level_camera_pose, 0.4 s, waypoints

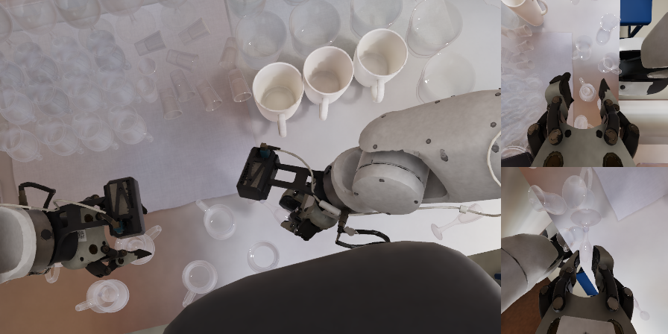R 59 854 99, -44 89 -16, 32 32 89, 22. L -157 806 72, 65 75 14, 21 -1 -98, 48. Camera 971, 0 98 20, 100 0 0
R515713275456589484532532589022 L461702268565575514521499402048

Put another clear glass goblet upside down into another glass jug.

R506707282439578486480502598000 L483692277592535520522500402048
